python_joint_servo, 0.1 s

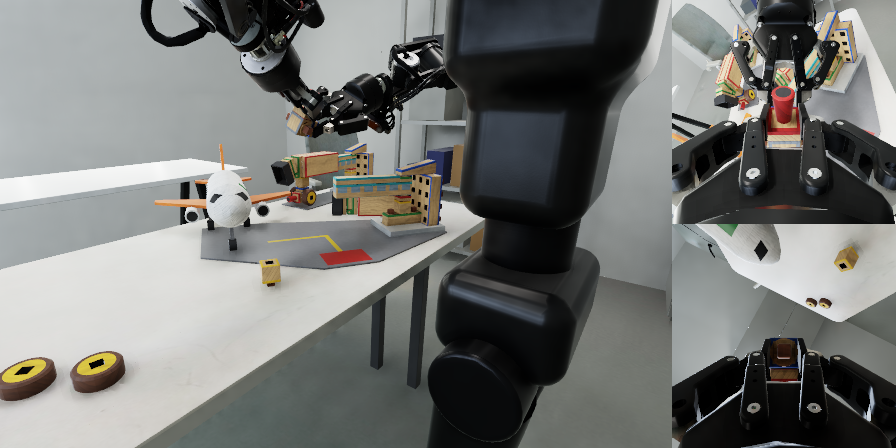R joints 66 -28 13 92 40 -1 -20, 370 62 264, 19 89 -41, -89 -2 -46, 31. L joints -71 60 -6 -105 129 4 -25, 354 88 294, 29 -82 -48, -88 -4 -47, 32. Camera -131 587 296, 62 -73 -29, -77 -64 0
right.servo_j([1.151, -0.496, 0.231, 1.610, 0.699, -0.023, -0.348])
right.gripper.move(0.031)
left.servo_j([-1.235, 1.047, -0.110, -1.836, 2.253, 0.075, -0.433])
left.gripper.move(0.032)

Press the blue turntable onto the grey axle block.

right.servo_j([1.158, -0.485, 0.233, 1.594, 0.691, 0.010, -0.372])
right.gripper.move(0.000)
left.servo_j([-1.237, 1.034, -0.111, -1.816, 2.250, 0.095, -0.460])
left.gripper.move(0.000)
